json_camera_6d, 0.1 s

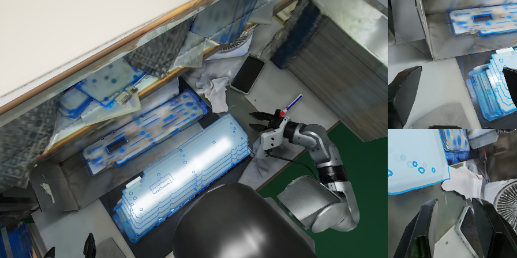R 182 -28 666, -73 -28 62, -13 -84 -53, 32. L -271 259 480, -23 -54 81, 94 -33 5, 82. Camera 718, 0 -33 -94
{"right": {"position": [0.182, -0.028, 0.666], "rotation": [-0.667, 0.469, -0.579, -0.131, -0.838, -0.529], "gripper": 0.032}, "left": {"position": [-0.271, 0.259, 0.480], "rotation": [-0.241, -0.778, -0.581, 0.944, -0.327, 0.046], "gripper": 0.082}}

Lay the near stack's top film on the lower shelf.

{"right": {"position": [0.183, -0.028, 0.666], "rotation": [-0.567, 0.648, -0.508, -0.240, -0.720, -0.651], "gripper": 0.031}, "left": {"position": [-0.271, 0.259, 0.480], "rotation": [-0.241, -0.778, -0.581, 0.944, -0.327, 0.047], "gripper": 0.082}}
